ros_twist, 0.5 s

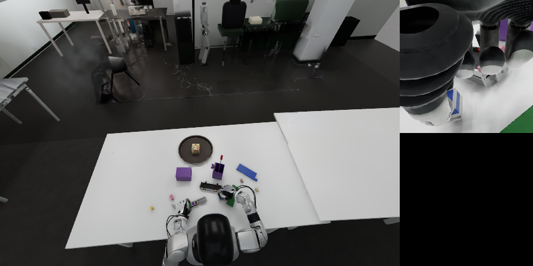R 254 -89 29, -26 43 -86, -85 -53 0, 15, tips -5 -87 128, -7 -115 129, 4 -79 86, 19 -84 84, 33 -87 74. L 224 103 20, 30 -52 -80, 94 30 15, 18, tips -10 81 133, -13 112 133, -1 79 85, 14 83 83, 28 83 77. Camera -73 42 1062, 64 -2 -77, -6 -100 -2

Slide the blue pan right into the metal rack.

right_twist: {linear: {x: -0.023, y: 0.039, z: 0.036}, angular: {x: -0.06, y: 0.03, z: 0.01}}
right_gripper: {position: 0.000}
right_thumb: {thumb_x: 0.001, thumb_y: -0.002, thumb_z: -0.001}
right_index: {index_x: 0.000, index_y: 0.000, index_z: 0.000}
right_middle: {middle_x: 0.000, middle_y: 0.000, middle_z: 0.000}
right_ring: {ring_x: 0.000, ring_y: 0.000, ring_z: 0.000}
right_little: {little_x: 0.000, little_y: 0.000, little_z: 0.000}
left_twist: {linear: {x: 0.001, y: 0.000, z: 0.002}, angular: {x: 0.00, y: 0.00, z: 0.01}}
left_gripper: {position: 0.000}
left_thumb: {thumb_x: 0.000, thumb_y: 0.000, thumb_z: 0.000}
left_index: {index_x: 0.000, index_y: 0.000, index_z: 0.000}
left_middle: {middle_x: 0.000, middle_y: 0.000, middle_z: 0.000}
left_ring: {ring_x: 0.000, ring_y: 0.000, ring_z: 0.000}
left_little: {little_x: 0.000, little_y: 0.000, little_z: 0.000}
